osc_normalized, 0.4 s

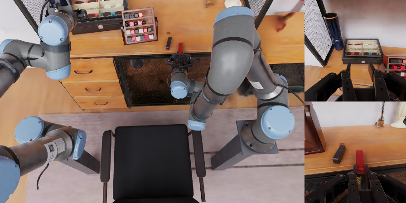R 452 -152 23, 91 -12 -41, -13 -99 0, 20. L 425 302 374, 81 10 -58, 12 -99 0, 40. Camera -280 -5 1078, 40 1 -91, -3 -100 -2

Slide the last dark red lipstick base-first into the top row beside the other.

[-0.019, 0.134, 0.389, -0.005, 0.268, 0.084, 1.00, 0.000, 0.000, 0.000, 0.000, 0.000, 0.000, 0.10]
